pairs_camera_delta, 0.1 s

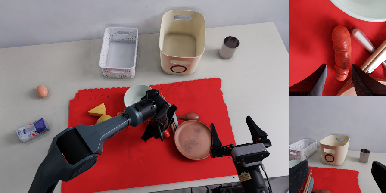R 248 82 693, -17 -86 48, 98 -18 2, 100. L 60 122 896, 12 44 89, 70 -68 24, 43. Camera 898, -2 -45 -89

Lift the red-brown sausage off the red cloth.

L: position x=+5 y=+6 z=+16 rotation rx=+0.4 ry=+1.0 rz=-0.3 grip=-1
